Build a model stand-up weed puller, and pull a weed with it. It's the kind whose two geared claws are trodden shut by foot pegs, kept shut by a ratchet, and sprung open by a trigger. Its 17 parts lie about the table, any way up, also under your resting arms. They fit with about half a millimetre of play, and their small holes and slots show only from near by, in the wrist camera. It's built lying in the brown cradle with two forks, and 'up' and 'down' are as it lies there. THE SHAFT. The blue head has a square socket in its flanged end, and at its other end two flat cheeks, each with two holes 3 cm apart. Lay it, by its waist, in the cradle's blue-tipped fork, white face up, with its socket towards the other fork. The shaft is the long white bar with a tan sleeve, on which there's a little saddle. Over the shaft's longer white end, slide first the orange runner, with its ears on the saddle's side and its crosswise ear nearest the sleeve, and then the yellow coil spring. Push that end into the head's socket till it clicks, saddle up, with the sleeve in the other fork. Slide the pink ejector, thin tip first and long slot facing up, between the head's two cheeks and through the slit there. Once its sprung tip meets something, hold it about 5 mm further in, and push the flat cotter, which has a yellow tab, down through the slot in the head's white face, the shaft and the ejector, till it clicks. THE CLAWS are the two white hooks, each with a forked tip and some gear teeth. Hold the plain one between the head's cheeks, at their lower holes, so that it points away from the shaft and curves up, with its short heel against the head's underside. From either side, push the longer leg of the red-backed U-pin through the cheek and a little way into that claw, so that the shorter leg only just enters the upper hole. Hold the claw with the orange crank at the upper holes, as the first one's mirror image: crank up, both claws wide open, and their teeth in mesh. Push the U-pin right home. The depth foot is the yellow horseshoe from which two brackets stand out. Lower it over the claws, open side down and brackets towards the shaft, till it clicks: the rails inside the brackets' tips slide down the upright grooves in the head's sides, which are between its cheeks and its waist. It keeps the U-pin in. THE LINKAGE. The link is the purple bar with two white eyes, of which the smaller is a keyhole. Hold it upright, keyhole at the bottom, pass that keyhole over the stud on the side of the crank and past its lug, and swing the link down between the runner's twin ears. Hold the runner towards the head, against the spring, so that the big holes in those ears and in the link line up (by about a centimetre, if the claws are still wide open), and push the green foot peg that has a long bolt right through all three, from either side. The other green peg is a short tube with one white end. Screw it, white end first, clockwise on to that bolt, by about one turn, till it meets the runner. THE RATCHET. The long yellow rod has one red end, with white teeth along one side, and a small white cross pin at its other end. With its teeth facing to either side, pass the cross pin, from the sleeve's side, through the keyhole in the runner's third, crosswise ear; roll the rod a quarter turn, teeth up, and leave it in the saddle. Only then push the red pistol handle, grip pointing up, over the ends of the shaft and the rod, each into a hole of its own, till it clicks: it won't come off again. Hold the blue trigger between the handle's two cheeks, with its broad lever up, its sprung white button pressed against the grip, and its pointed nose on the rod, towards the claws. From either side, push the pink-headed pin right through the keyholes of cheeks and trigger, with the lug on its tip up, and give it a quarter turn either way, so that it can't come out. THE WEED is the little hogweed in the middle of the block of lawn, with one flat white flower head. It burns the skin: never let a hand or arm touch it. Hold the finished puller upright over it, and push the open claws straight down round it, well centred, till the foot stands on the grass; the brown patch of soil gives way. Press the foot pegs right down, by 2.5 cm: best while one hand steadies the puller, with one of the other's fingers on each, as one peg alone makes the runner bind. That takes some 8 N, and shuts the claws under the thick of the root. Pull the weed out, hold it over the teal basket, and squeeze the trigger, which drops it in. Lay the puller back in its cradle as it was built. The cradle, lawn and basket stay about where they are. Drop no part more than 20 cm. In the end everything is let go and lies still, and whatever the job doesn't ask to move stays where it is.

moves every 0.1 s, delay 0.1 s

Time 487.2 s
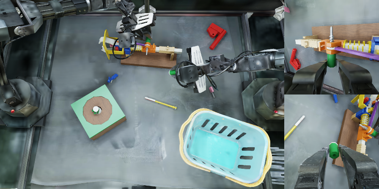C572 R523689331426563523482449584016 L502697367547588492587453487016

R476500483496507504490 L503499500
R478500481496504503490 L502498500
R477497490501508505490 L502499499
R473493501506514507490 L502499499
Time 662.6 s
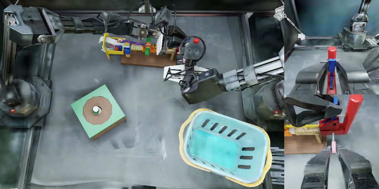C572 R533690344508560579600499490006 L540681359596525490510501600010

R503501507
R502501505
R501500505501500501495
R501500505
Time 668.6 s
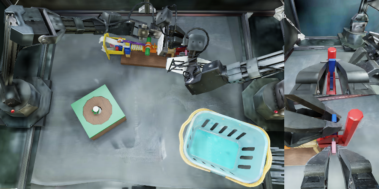C572 R535690352507559580599502490006 L540681359596525490510501599010

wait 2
R499500501 L499500500
R499500502
R499500502
R499500502
R499500502
R499500503
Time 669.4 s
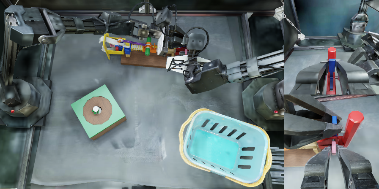C572 R535690353507559580599502490006 L540681359596525490510501600010

R499500503
R500500500 L500500500
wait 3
R501500500
hold
R502500500
R502500500
R502500500
hold
R501500501
hold
R501500502
R501500503
R502500503
R502500504
R502500504
R502500504
R502500504
R500500500
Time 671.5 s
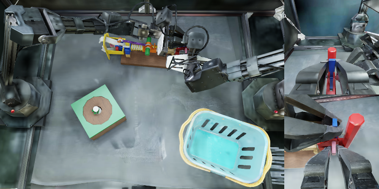C572 R535690354507559580599502490006 L540681359596525490510501600010

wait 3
R501500501
R503501501500501500495
R504501502
R504501503500502499495
R504500504
R504501504
R504500505
R503500506
R503500505
R502500505
R502500505500501500495
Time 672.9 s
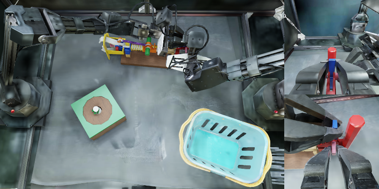C572 R535690355507559580599501490006 L540681359596525490510501600010

R502500505
R502500505
R502500505
R502500505
R502500505
R502500505
R502500505
R502500505
R502500505
R502500502
R501501499
R501500499
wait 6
R500501500500499500495
R499500501
hold
hold
hold
hold
R499501501500499505495
R500501502501499511495
R500500502501499515495
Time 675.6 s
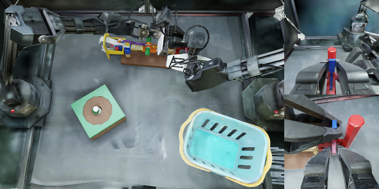C572 R535690355505559580599505490006 L540681359596525490510501600010

R500500502501499515495
R500501501502499515495
R500501501502499515495
R500500501502498515495
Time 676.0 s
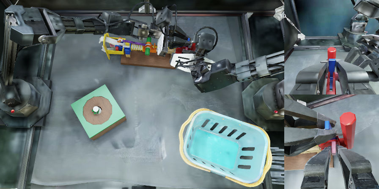C572 R536690354494558581596525489006 L540681359596525490510501600010

R500500501502498515495
R500501501502498515495
R500501501502498514495
R500501501501498508495
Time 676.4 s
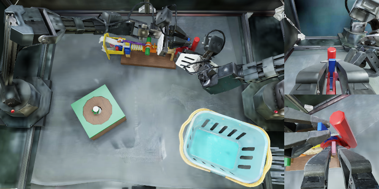C572 R537690354483554583589544490006 L540681359596525490510501600010

R500501501501498503495
hold
hold
hold
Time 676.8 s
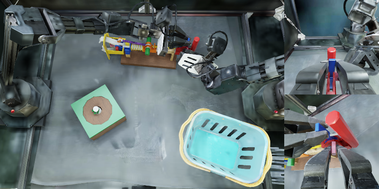C572 R537690354479552583587549492006 L540681359596525490510501600010

hold
R502502499499501500495
R504503497
R504503497
R503504497
R504504498
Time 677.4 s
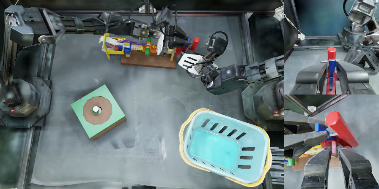C572 R537690354479552583586549491006 L540681359596525490510501600010

R503503498
R501502499
R500501501500499499495
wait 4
R501500499500500499514
R502499497500500500500
R502499497
